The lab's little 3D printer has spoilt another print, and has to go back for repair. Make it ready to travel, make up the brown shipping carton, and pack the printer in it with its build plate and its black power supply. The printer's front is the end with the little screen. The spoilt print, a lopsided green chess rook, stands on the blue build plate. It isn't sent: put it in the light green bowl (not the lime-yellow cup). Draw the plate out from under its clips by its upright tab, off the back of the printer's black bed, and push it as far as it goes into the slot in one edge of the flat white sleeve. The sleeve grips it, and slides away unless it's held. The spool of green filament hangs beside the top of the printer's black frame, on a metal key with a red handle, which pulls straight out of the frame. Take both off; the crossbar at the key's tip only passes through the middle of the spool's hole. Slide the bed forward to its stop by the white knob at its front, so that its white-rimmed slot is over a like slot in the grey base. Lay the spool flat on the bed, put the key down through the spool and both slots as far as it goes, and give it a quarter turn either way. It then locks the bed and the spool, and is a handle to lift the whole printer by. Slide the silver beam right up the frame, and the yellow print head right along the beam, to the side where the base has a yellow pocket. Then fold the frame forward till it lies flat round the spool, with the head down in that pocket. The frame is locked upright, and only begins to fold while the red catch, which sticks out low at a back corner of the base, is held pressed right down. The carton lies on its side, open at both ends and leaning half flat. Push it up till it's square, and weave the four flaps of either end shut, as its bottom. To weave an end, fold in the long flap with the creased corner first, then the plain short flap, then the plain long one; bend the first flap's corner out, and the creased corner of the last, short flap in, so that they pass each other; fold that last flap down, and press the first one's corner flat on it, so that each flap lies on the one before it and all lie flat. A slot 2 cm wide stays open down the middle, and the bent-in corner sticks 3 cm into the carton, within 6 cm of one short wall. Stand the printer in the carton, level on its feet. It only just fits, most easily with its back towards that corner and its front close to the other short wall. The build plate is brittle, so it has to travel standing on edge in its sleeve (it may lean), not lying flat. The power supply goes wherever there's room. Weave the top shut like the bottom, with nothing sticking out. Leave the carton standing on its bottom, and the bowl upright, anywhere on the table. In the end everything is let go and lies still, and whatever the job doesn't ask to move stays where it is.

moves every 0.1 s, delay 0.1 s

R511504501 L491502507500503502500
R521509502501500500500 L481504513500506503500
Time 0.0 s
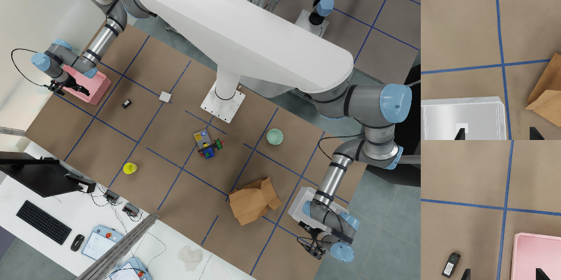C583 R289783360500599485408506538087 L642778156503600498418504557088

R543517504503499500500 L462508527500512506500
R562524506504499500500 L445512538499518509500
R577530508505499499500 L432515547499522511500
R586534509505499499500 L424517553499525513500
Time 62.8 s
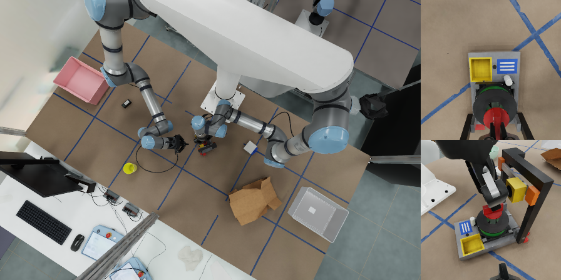C583 R459815281567574504506500400000 L488814285509597476593501538010

L501512500
L500508500
L500504500
L500502500
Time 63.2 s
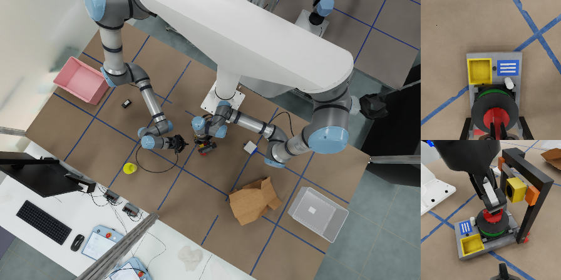C583 R459815281567574504506500400000 L488817285509597476593501538010

hold
hold
hold
L500500499500500500522
L500499500500500500522
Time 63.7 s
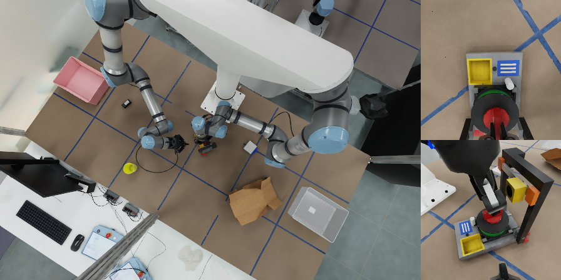C583 R459815281567574504506500400000 L488817285509597476593501538010

L500499500500500500522
L500500500500500500522
L500500500500500500512
hold
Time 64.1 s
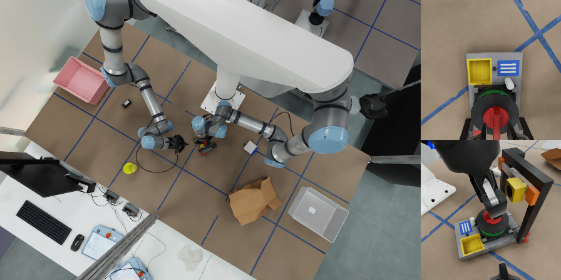C583 R459815281567574504506500400000 L488818285509597476593501538032

L499488503
L498476505
L491456510504496501500
L484439514509493503500
L478433514514488504495
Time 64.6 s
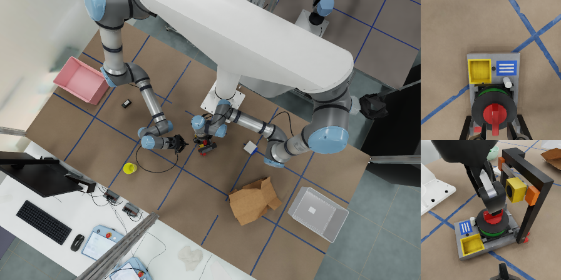C583 R459815281567574504506500400000 L487813286510597477592500538032

L475432514518485505495
L478436514520485505492
L482440515521485505490
L491443514521487505491
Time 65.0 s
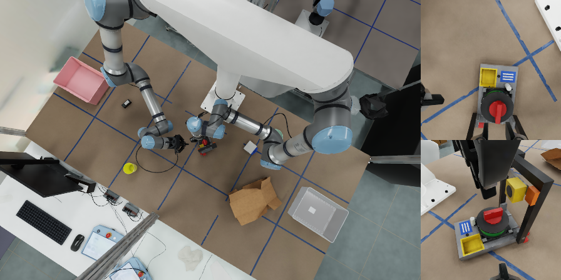C583 R459815281567574504506500400000 L482797290508599491588498548027

L500445514520488505492
L509449504519487504489
L516453494519485504491
L518463478518482502490
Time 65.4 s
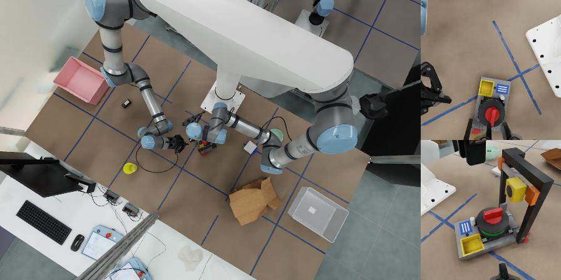C583 R459815281567574504506500400000 L482784293504600508582492557019

L517470466517479501490
L512480453517474499491
L508488443517470498492
L503501435519464496491
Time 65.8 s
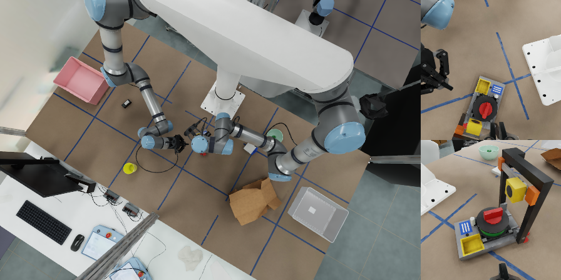C583 R459815281567574504506500400000 L486777286500597523571484568009

L499512429520460494491
R505489499502503502500 L497526432521458491495
R509478498503506503500 L497538436522458490495
R518456495506512506500 L499548448521461489500
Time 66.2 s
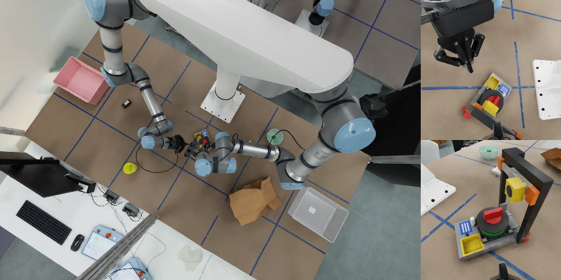C583 R459815281567574504506500400000 L486778272495593536550471582001

R525438493508516508500 L501554459520465488500
R529429492510519510500 L504558471517470488500
R531424491511521511500 L506560480515475489500
R528433492510519510500 L508569489515476488500
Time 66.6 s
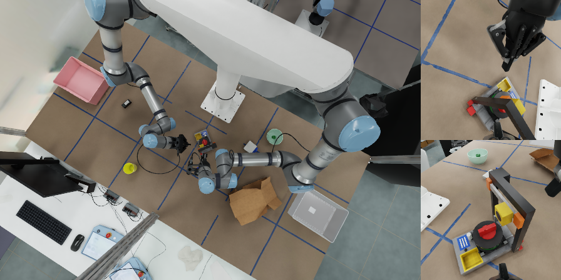C583 R465802279562578501494506400000 L486792260489586550516452586000

R526441493508517509500 L510577495515477487500
R530443492509519510500 L511574500514480488500
R535442491511523511500 L511569503513482489500
R543445489514527513500 L510553503510487492500
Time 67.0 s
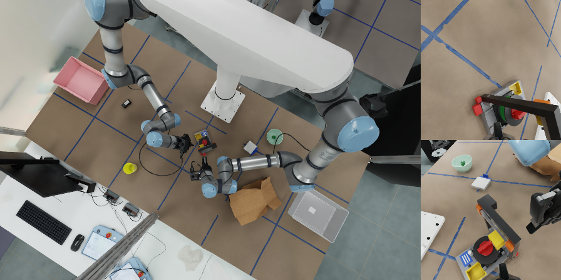C583 R471787277555583498477513404000 L487809257487580558495441581000

R548448488516531515500 L507540503507490494500
R554459486517534517500 L504524503505494496500
R557470485519537519500 L502514502503497498500
R555486486518535518500 L501507502
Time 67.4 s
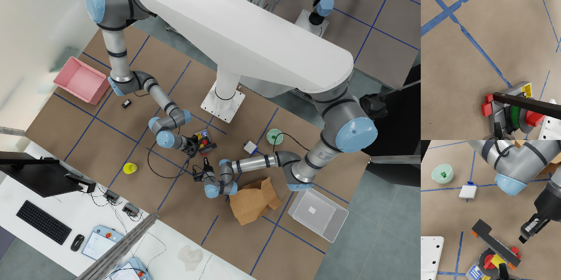C583 R481776274546589497456519413000 L489819258486577562484437576000

R552499487517533517500 L500503502
R550520488516532517500
R550535488516532517500
R545541489514528515500
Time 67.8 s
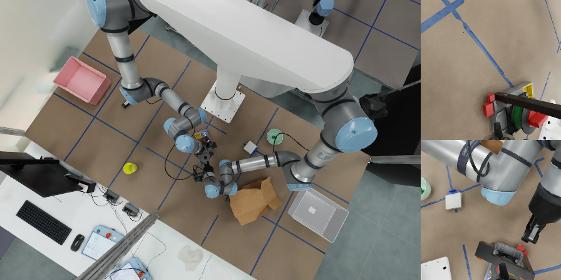C583 R495774270529596500427522435000 L490821258485577563483436575000

R540543491513525513500
R531535493510519510500
R523527495507514507500
R515517497504509505500
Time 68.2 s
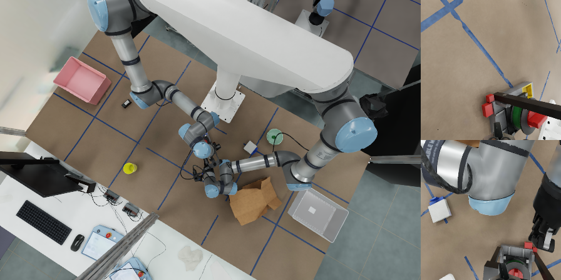C583 R505784268519598505413519455000 L489821258485576563483435574000

R509510499502505503500
R505505500501503501500
R503502500
R502501500
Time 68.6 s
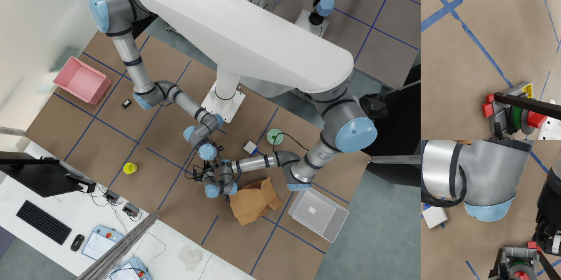C583 R507787267516599507410517461000 L489821258485576563483435574000

R502500500
hold
hold
hold
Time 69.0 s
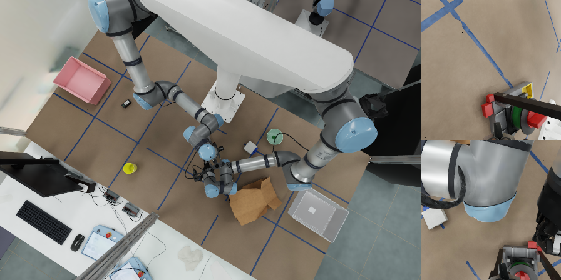C583 R508787267516598507409517461000 L489821258485576563483435574000

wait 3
R501508500 L498510505
R502515500 L496521511
R503523500 L494531518
R503528500 L491538523
R502527500 L493535520
R502524500 L494531515
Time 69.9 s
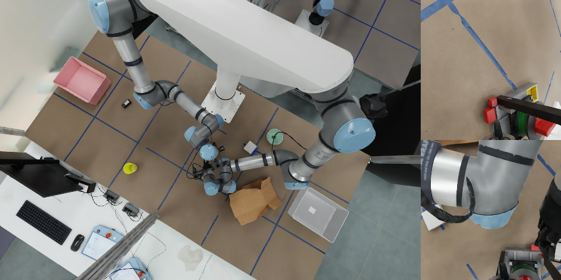C583 R509791267517598507410518461000 L488827262485576563483436575000

R500517500 L496525510
R499512500 L498521506
R498508501 L499514503
R498505501 L499509502
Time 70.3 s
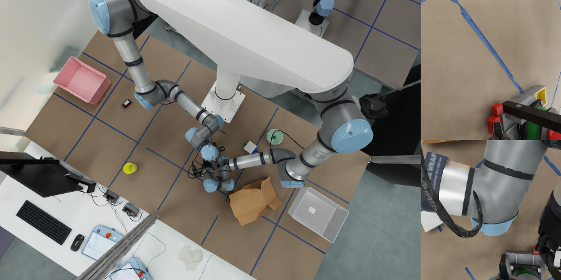C583 R510795267517598507410518461000 L487833264485576563483436575000

R498504501 L500505501
R498503500 L500503501
R498503500 L500502501
R498502500 L500502501
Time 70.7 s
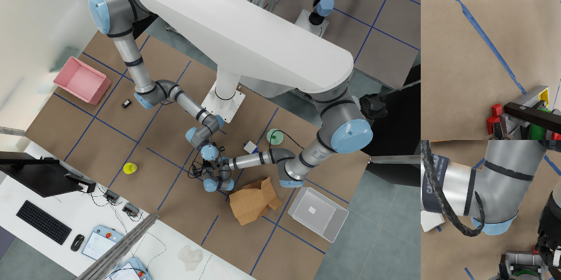C583 R510796267516598507410518461000 L487835265485576563483435575000

L500502501
L500502501
L500502501
L500502501
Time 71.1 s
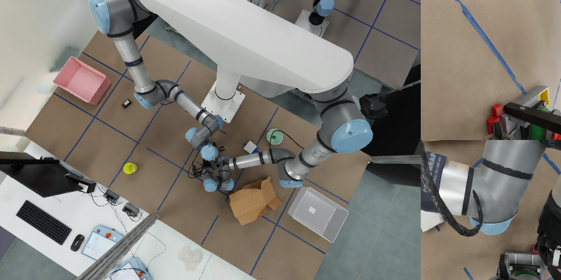C583 R509796267516598507410517461000 L487835265485576563483435575000

L501502501
L501502501
L501502501
R496496510 L501502501
R492494521 L501502501
R486493536 L501502501
R482494547 L501502501
R477500558 L501502501
R473505566 L501502501
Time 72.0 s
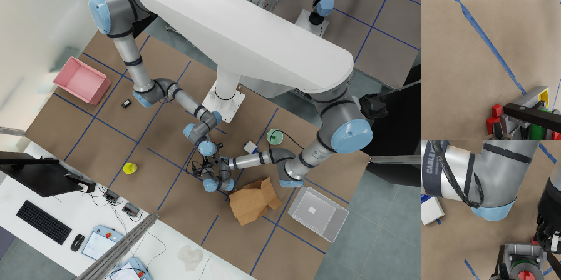C583 R506795274516598507410517461000 L487835265485576563483435575000

R472516569 L501502501
R471524571 L501502501
R473536567 L501494500
R474544563 L501486499
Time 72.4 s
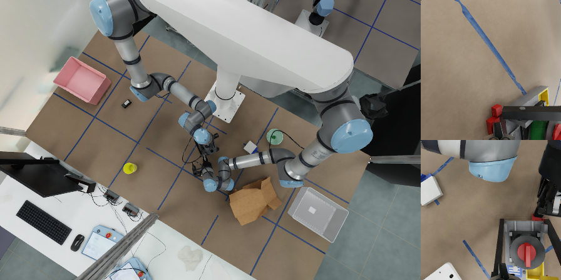C583 R499798290516598507409517461000 L487835265485576563483435575000

R479549553 L504475492
R482550545 L506465484
R487548534 L508463480
R490545527 L508464479
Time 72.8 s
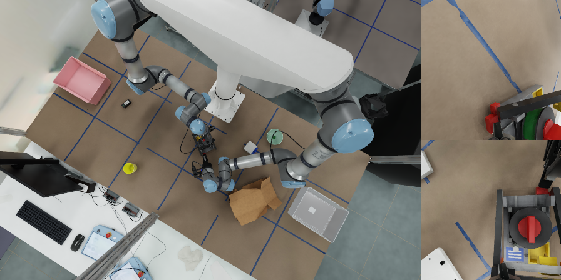C583 R494810303516598507409517461000 L487830263486576563483436575000

R493537519 L507471482
R495530514 L505478486
R497521509 L504486490
R498513505 L502491494
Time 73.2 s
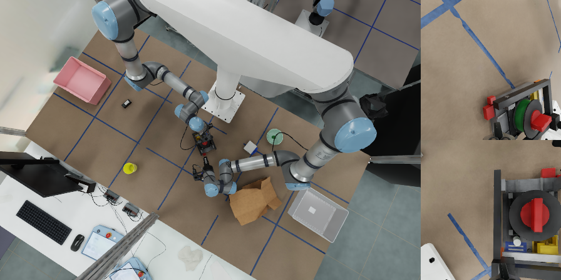C583 R492819308516598507410518461000 L489823259486576563483436575000

R499508503 L501495496
R500504502 L501497498
R500502501 L501499499
hold
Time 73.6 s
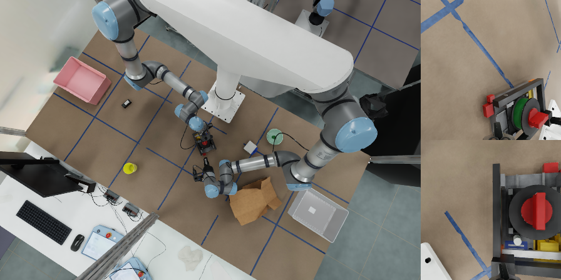C583 R491821309516598507410518461000 L489821258486576563483436575000

hold
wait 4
R500490500 L508494494497500499500
R499480499 L517489489494501498500
R498471499 L535479478488503496500
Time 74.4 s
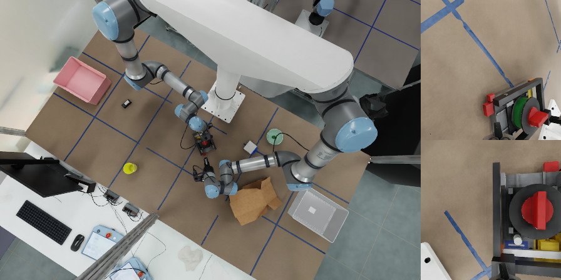C583 R491821310516598507409517461000 L490821258486577562483436575000

R498464498 L551471469482504494500
R498467497 L564465462478505492500
R498472498 L573462457476506491500
R499480498 L580462454474507490514
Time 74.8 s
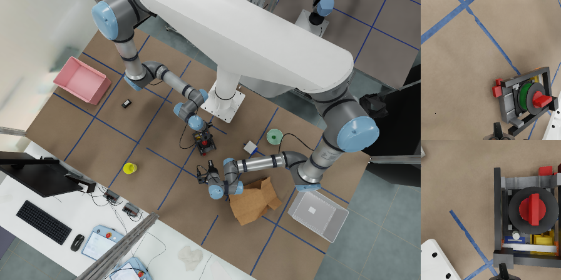C583 R491814310516598507409517461000 L500815251491585552482447583000

R500486498 L584463451473507490510
R500491498 L587467450472508490518
R500494498 L588470449471508490518
R500496498 L589474448471508489514
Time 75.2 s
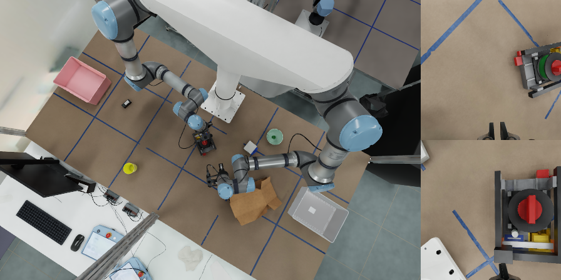C583 R490811310516598507409517461000 L520806240500595533483468593012

R500497498 L589477447470508489516
R500497499 L590482446470508489515
R500498499 L590486446470508489513
L588491447471508490506
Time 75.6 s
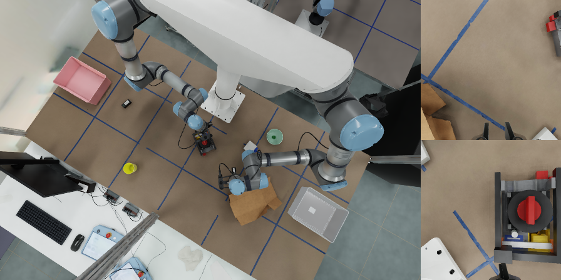C583 R490810309516598507410517461000 L541801227511599508488493599026

L585495449472507490505
L573499457476506491500
L561500464479506493500
L545501473484504495500
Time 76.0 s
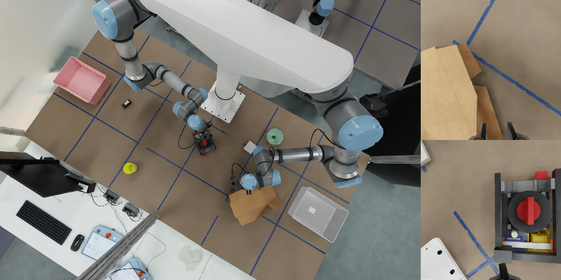C583 R490810309516598507410517461000 L562800215519597484494517598032

L532501481489503496500
L520501488493502497500
L511500494496501498500
L505500497
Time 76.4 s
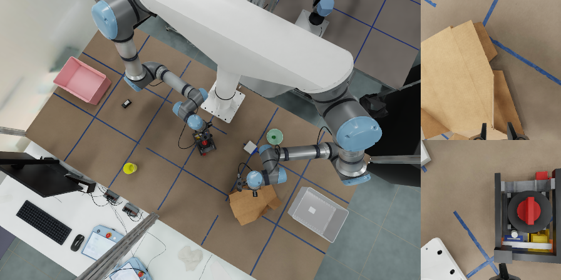C583 R490810309516598507410517461000 L571800210522594474497528596032

L502500499
hold
hold
hold
